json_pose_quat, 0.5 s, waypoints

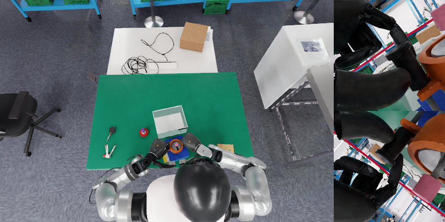R 327 -54 187, 43 6 -90, 58 74 33, 17, tips 35 138 95, 45 136 144, 30 99 79, 7 105 80, -18 110 73. L 294 61 186, 33 -12 -94, -85 38 -35, 16, tips 72 -132 83, 90 -128 135, 48 -91 76, 27 -99 79, 11 -103 74. Camera 51 53 1287, 42 0 -91, -4 -100 -2
{"right": {"position": [0.327, -0.054, 0.187], "rotation": [0.197, 0.342, 0.913, 0.107], "gripper": 0.017, "thumb": [0.035, 0.138, 0.095], "index": [0.045, 0.136, 0.144], "middle": [0.030, 0.099, 0.079], "ring": [0.007, 0.105, 0.080], "little": [-0.018, 0.110, 0.073]}, "left": {"position": [0.294, 0.061, 0.186], "rotation": [0.106, -0.536, 0.825, -0.142], "gripper": 0.016, "thumb": [0.072, -0.132, 0.083], "index": [0.090, -0.128, 0.135], "middle": [0.048, -0.091, 0.076], "ring": [0.027, -0.099, 0.079], "little": [0.011, -0.103, 0.074]}}

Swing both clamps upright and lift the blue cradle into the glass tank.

{"right": {"position": [0.321, -0.051, 0.268], "rotation": [0.197, 0.338, 0.913, 0.113], "gripper": 0.000, "thumb": [0.035, 0.138, 0.096]}, "left": {"position": [0.290, 0.058, 0.267], "rotation": [0.109, -0.532, 0.827, -0.149], "gripper": 0.000, "thumb": [0.073, -0.131, 0.085]}}
